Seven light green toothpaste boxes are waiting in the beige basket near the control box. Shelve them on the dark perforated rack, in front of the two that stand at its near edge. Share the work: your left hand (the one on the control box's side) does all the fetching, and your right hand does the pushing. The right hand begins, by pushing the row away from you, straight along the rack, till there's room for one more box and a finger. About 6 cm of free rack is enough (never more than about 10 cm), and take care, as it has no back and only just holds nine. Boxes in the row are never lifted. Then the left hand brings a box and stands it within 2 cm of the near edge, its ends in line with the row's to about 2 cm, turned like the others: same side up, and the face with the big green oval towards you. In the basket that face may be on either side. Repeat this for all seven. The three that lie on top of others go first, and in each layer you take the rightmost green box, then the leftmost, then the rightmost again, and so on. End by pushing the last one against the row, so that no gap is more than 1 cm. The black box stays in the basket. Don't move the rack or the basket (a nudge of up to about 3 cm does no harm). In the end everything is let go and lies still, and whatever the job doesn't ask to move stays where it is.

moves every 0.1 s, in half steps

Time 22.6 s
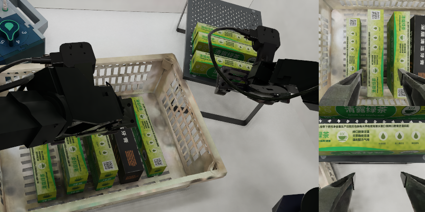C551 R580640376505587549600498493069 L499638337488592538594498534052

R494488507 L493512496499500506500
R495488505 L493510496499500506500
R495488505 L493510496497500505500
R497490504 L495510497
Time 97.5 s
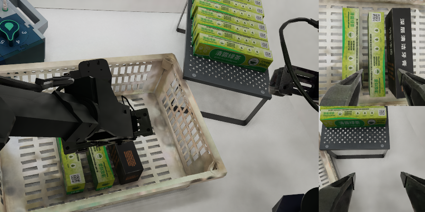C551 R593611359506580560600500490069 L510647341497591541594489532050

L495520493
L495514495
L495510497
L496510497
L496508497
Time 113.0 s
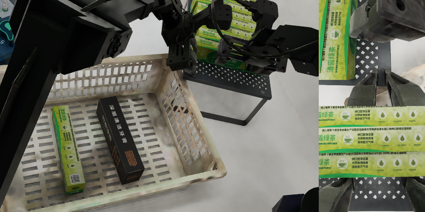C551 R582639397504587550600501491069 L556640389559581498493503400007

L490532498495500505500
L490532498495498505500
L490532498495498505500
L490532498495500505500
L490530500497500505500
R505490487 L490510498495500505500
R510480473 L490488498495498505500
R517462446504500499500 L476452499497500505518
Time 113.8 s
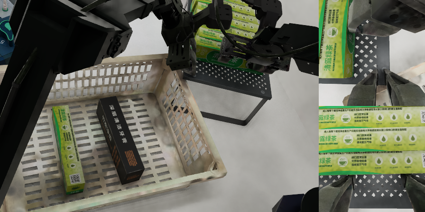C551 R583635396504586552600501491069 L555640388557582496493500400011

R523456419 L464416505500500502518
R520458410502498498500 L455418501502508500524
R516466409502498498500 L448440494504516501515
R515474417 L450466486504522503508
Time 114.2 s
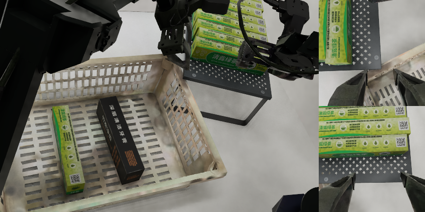C551 R587626385504583556599502490069 L549631387556583493488499401037

R512476419500498498500 L448478477504526503512
R515476417 L443484470502528502511
R516478422499498496500 L443488470502526502507
R516478422499498496500 L437492469502528502505
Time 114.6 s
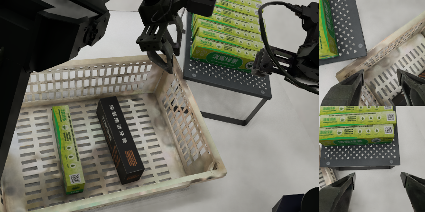C551 R590617372504581559599503489069 L540629381552584483469501405049

R518478422499498496500 L431496466501532504500
R514486431499496496500 L440498472501526504500
R511494445497496493500 L439502469501528504500
R512498453497498493500 L432506464503532505500
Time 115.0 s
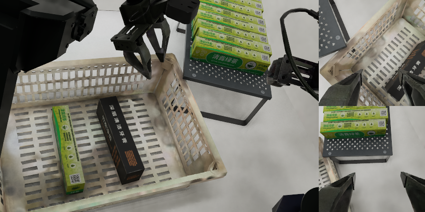C551 R593610363504579561599503489069 L530630375546585475450501413052

R507506465495498493500 L443506470501526504500
R503514476495496495500 L441506470501526504500
R501518486495498495500 L434510464501532504500
R500520490495498495500 L443508470502526502500
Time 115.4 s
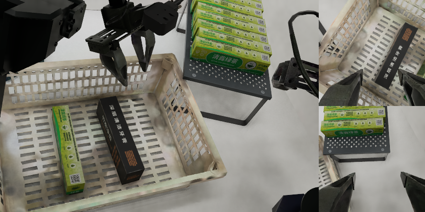C551 R594609361504578562599504489069 L520632370539587468435501424052

R500522490493498494500 L441508468502526502500
R498522489493496493500 L432510462501530504500
R498522489493496494500 L443508468501524504500
R497518493495496495500 L441510470501526504500
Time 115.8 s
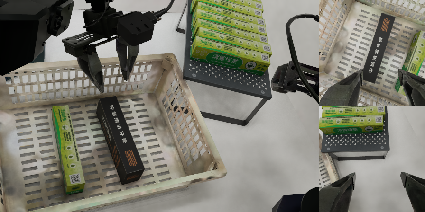C551 R594610360505579561599502490069 L510633364531588464423502437052

R499512496 L434518464501532504500
R498508498 L443516468499526504500
L445528470501524504500
L445538470502524502500
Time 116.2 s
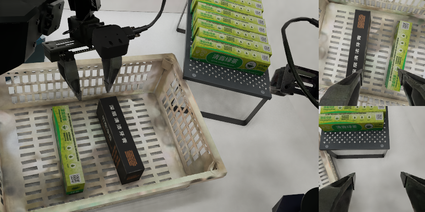C551 R594611359505580560600501490069 L502637359523589461412502452052

L447544471502524502500
L459532479500514502500
L471530484500510502500
L477530485500510502500
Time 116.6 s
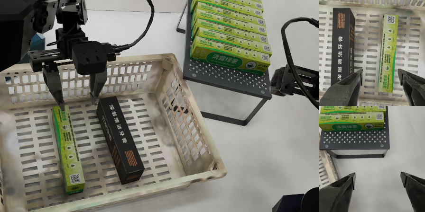C551 R594612359505580560600501491069 L496643356519590460408502461052

L478532489500508502500
L480530490498506502500
L482528490496504501500
L484528489495504503500
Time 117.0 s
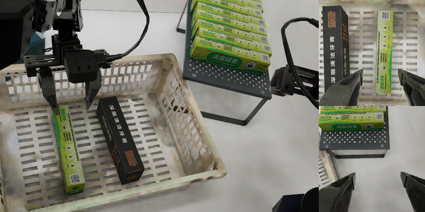C551 R594612359505580560600501491069 L494646355517590461406503465052

L486526489495504503500
L486526489496504501500
L486526489496504501500
L488522489
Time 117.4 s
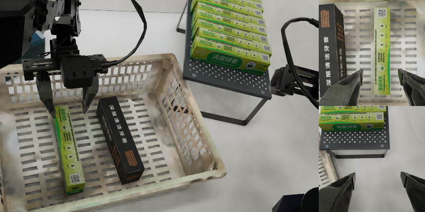C551 R594612359505580560600501491069 L493649355516591461405503468052

L490516490493502503500
L491512492494500501500
L491510492
L493510493
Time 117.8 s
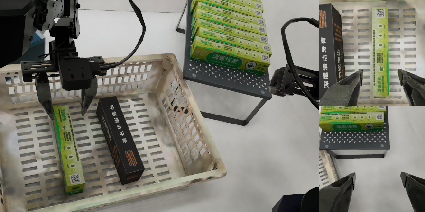C551 R594612359505580560600501491069 L492650354515591461405502469052

L493510493
L495506493
L497504495
hold
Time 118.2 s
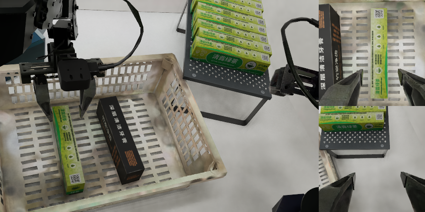C551 R594612359505580560600501491069 L491651354515590459405502468052

hold
hold
hold
L501530496
L504560493
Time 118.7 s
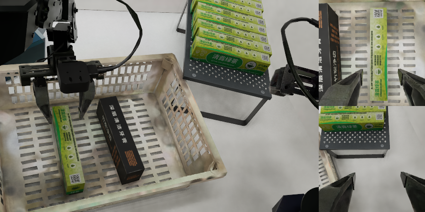C551 R594612359505580560600501491069 L491654353515590458405501468052

L503552495
L504546499
L504548501
L504546501
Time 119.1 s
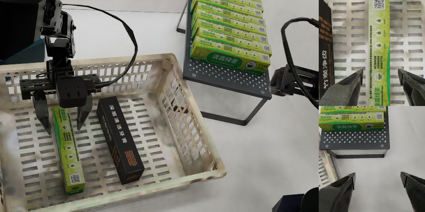C551 R594612359505580560600501491069 L491661353515590458405501468052

L504538499
L504524499502500500493
L504514501502502500493
L504508501500502500494
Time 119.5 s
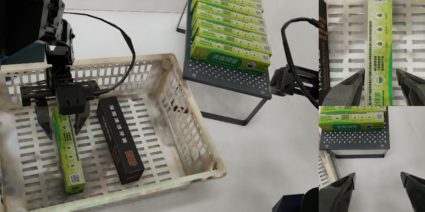C551 R594612359505580560600501491069 L491666353515590459405501468046

L504504499
L504502501502502500460
L504500501502502500460
L504500503502502500470
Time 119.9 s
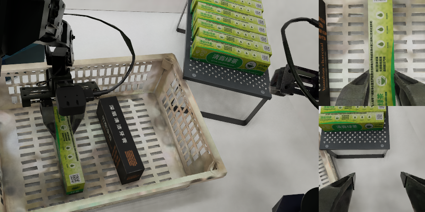C551 R594612359505580560600501491069 L491667352515590458405501468026

L504500501502500500475
L504500501502500500475
L504500501500500500475
L502486500
L504472501
L504440501
L502410502
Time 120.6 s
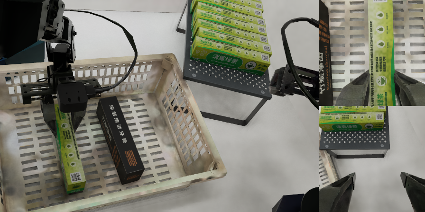C551 R594612359505580560600501491069 L491664352515589458405501469026

L499386504
L500376508
L501374506
L501376506
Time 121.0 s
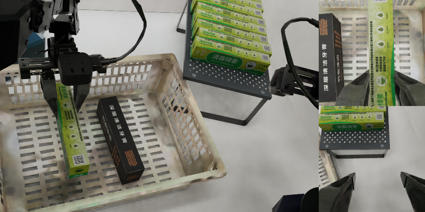C551 R594612359505580560600501491069 L492643352515589457405500469026

L501400506
L501422506
L501454506
L501472506
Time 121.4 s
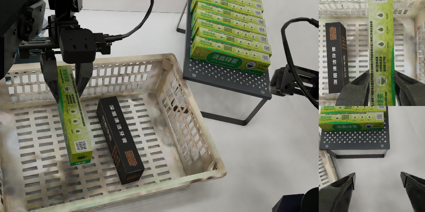C551 R594612359505580560600501491069 L492633352514589457405500469026

L501484506
L500486508
L501486506
L501486506
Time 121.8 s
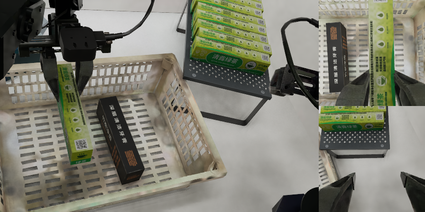C551 R594612359505580560600501491069 L492632352514589458405501469026

L501490504
L501494504
hold
hold
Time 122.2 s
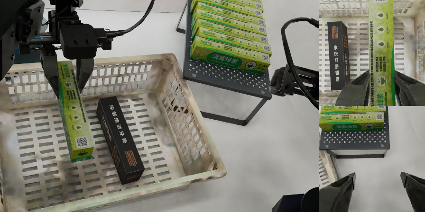C551 R594612359505580560600501491069 L492631353515590458405501469026

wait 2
L511492506500494500490
L524482511500486500490
L551466521500476500490
L570454528500468500490
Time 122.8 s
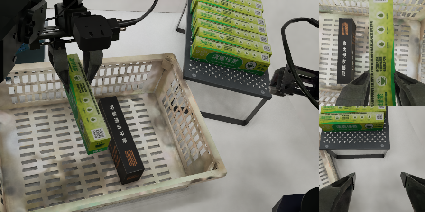C551 R594612359505580560600501491069 L497626355519590461410500457026

L577454532500466498490
L575462532500466498490
L562476527498472498490
L564486527498472498490
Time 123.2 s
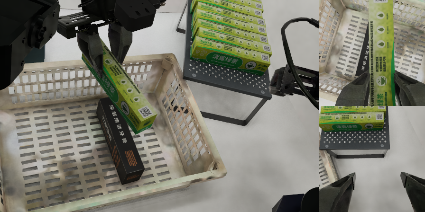C551 R594612359505580560600501491069 L508619361527590466421501439026

L571492531498470500490
L566494528498474500490
L571500531498474498490
L574504536500470498490
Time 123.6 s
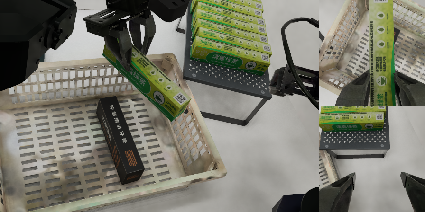C551 R594612359505580560600501491069 L520617366532590471433500426026

L573508533500472498490
L575508534500474498490
L578510536500472498490
L576510536500472498490
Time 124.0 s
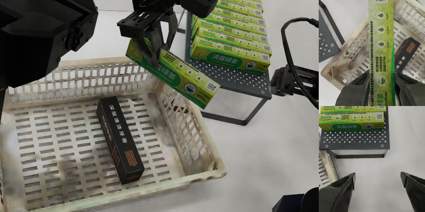C551 R594612359505580560600501491069 L530617370536590477446500416026

L576508536500472498490
L578508536500470498490
L574508536503472496490
L576508536502472498490
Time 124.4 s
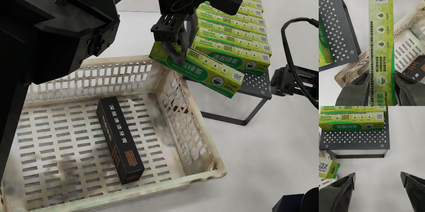C551 R594612359505580560600501491069 L544619377540590484465499406026

L580506539502470498490
L576506536502472498490
L577512534503474496490
L579518534502474498490
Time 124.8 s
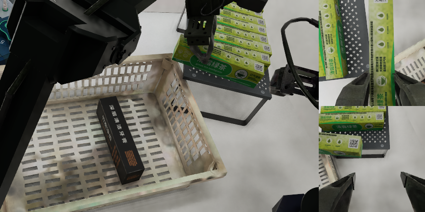C551 R594612359505580560600501491069 L555620382542590490480499402026

L580522537504476499490
L556514524504486499490
L547522518504492499490
L543528519504494499490
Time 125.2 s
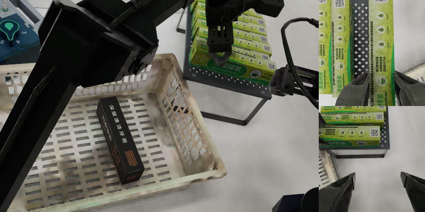C551 R594612359505580560600501491069 L566625386542591495491499400026

L543534519502494498490
L538528514
L525524509
L515520507
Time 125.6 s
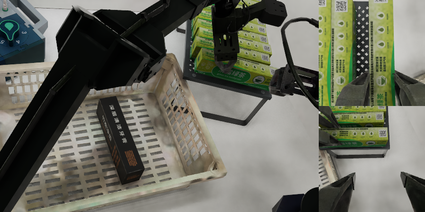C551 R594612359505580560600501491069 L571630387542591496493499400026

L509516508
L505516503
L504518503
L504518499
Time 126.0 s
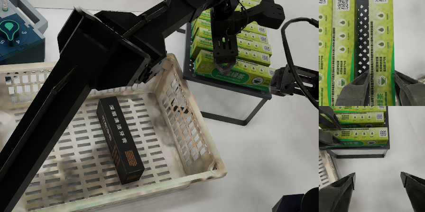C551 R594612359505580560600501491069 L571632388542590497494500400026

L504516499
L502518500
L504516499
L504514499
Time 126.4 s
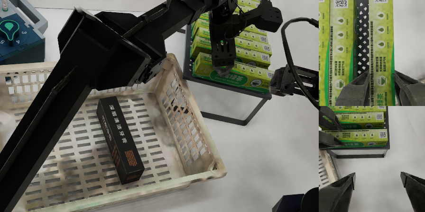C551 R594612359505580560600501491069 L572634388543590497494500400026

L504512501
L504510499
L502508498
L502508498
L502508498
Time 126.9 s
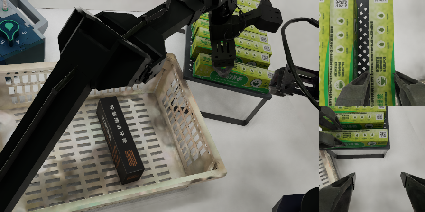C551 R594612359505580560600501491069 L572634388543590497494500400026

L502508500
L500508500
L500506500
L500504500
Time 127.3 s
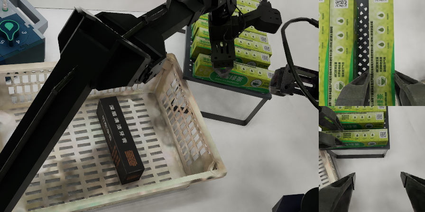C551 R594612359505580560600501491069 L572635388543590498494500400026

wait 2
L500502500500500500518
L500502500500500500518
L500502500500500500515
hold
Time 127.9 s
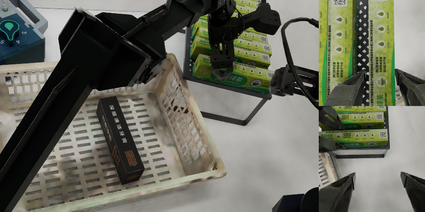C551 R594612359505580560600501491069 L572636388543590497494500400042

hold
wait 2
L500468500502500498505
L500442498500500500505
R492512509 L493414505502500498505
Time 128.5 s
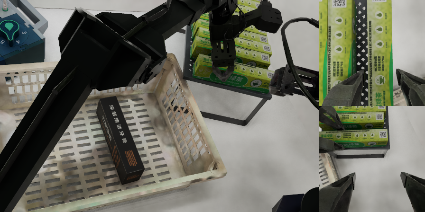C551 R593612359505580560600501491069 L571633387542591496493499400047

R484526517496500499500 L488398510
R478546530494500501500 L462418496505492497500
R474558538492502500500 L438442481505484497500
R474556536491502502500 L427462479505480497500
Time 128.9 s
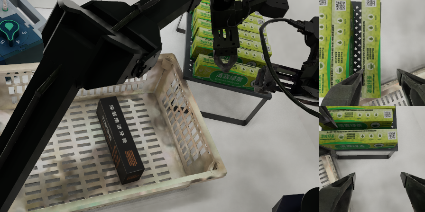C551 R590618364505582558600500491069 L568624385542591497494499400048

R475556534494500501500 L421474478503476496505
R472556535493502503500 L420480471502476498505
R472560537493500503500 L419480467502476498500
R480540527 L441484478500484498500
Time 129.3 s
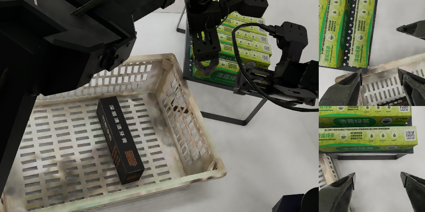C551 R585630370505585553600499492069 L554621378542590503507500400053

R481532531497502504500 L441486478500482498500
R478532538497502504500 L432490472500480498500
R472536547495502503500 L423486468502478498500
R478522536 L441488480500482498500
